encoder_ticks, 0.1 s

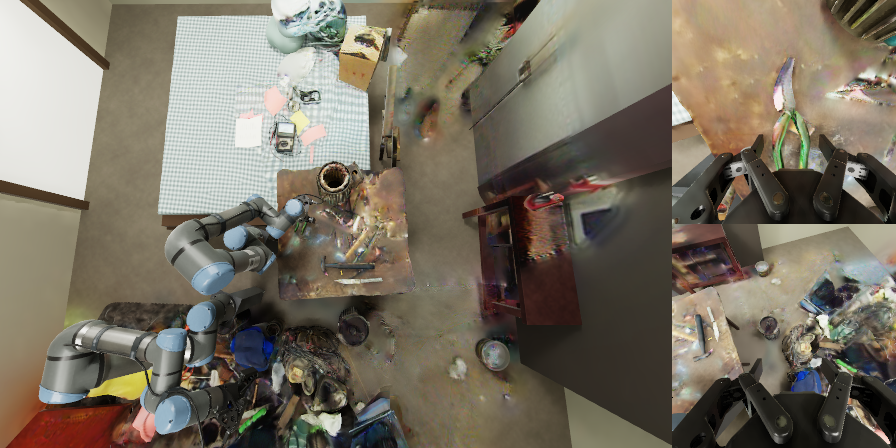R joints -73 -54 -111 -77 81 14, 373 -259 432, 49 -2 -87, -1 -100 2, 87. L joints -22 -82 -150 -38 90 -26, 227 403 19, 0 0 -100, 100 6 0, 83. Camera 480 245 1391, -5 14 -99, 94 35 0
1213,1437,780,1176,2968,2207,87,1798,1117,343,1613,3075,1753,83

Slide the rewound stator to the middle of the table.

1213,1437,780,1176,2968,2207,87,1798,1144,354,1574,3075,1753,88
